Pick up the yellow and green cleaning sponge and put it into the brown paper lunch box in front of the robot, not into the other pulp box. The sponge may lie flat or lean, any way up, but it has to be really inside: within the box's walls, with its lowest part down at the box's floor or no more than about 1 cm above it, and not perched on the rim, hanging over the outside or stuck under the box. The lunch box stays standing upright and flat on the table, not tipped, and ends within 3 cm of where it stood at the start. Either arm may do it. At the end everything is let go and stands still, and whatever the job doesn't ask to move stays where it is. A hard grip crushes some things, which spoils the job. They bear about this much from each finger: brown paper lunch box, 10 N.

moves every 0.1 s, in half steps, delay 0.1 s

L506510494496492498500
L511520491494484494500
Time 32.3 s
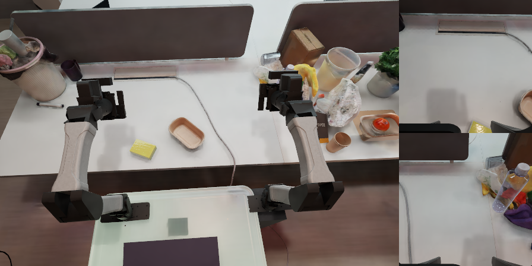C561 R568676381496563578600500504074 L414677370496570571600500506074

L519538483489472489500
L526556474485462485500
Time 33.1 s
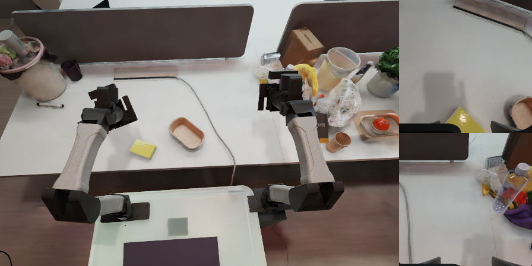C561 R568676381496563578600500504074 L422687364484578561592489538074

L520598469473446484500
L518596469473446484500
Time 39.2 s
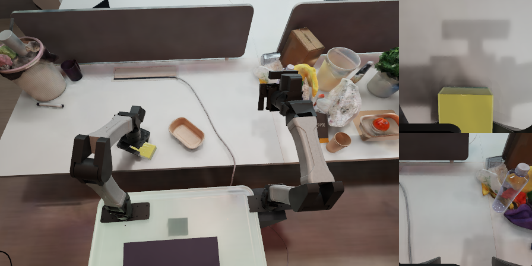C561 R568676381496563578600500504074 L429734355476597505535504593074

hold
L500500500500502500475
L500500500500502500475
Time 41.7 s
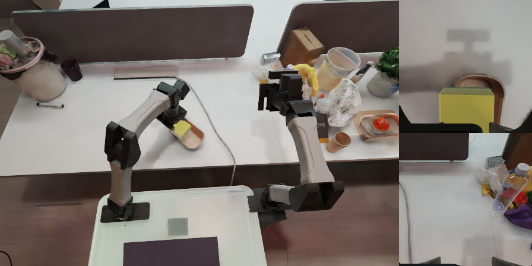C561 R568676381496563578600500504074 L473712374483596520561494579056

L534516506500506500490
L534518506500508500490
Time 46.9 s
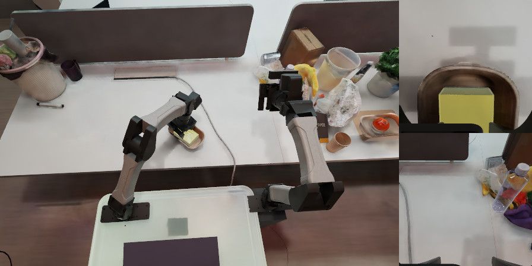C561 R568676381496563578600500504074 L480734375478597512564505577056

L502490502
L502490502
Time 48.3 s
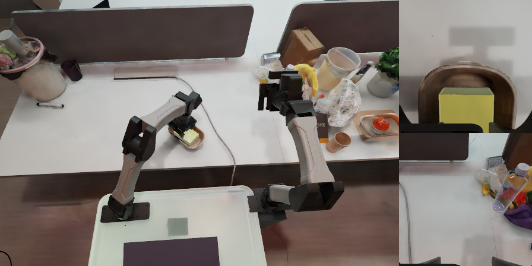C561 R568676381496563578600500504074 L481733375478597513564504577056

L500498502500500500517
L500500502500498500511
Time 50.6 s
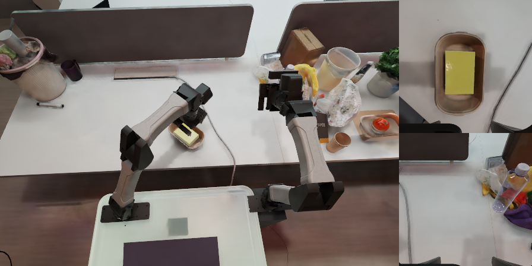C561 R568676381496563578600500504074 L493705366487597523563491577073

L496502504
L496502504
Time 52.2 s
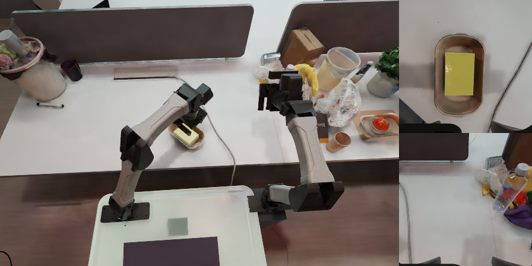C561 R568676381496563578600500504074 L492705366486596524563490577073

hold
hold
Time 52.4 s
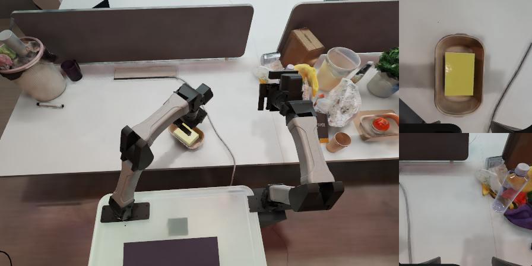C561 R568676381496563578600500504074 L492705366486596524563490577073

done
